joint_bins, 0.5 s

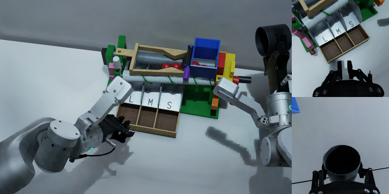R joints 62 42 -72 -80 -12 28 -13, 710 -207 274, 99 12 7, -6 -8 100, 60. L joints -53 45 58 -104 -88 51 31, 534 108 127, 61 -34 -72, -49 -87 0, 11. Camera 103 -15 1043, 48 8 -87, 15 -99 0

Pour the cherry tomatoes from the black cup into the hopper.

98 120 159 137 177 114 109 68 128 128 128 128 128 128 128 41
